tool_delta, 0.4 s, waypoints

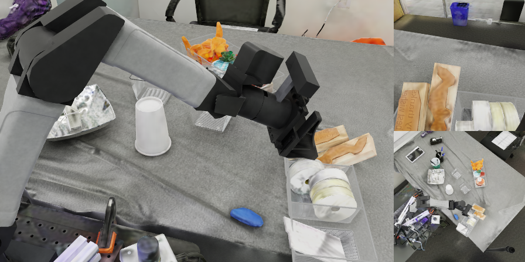R 211 482 561, 90 43 6, 4 6 -100, 56. Camera 597, 0 62 78, 100 0 0

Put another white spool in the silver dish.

R472514512496494497501
